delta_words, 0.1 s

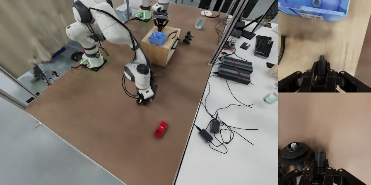R 7 830 493, 0 100 0, -27 0 -96, 26. L 181 627 1156, -1 100 0, -96 0 29, 26. Camera 858, -2 82 57, 100 2 0

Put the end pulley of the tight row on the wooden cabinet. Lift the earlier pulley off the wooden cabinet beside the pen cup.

R right 3 down 5 near 1 close 26 L left 1 down 2 away 4 tipaway 1 close 26
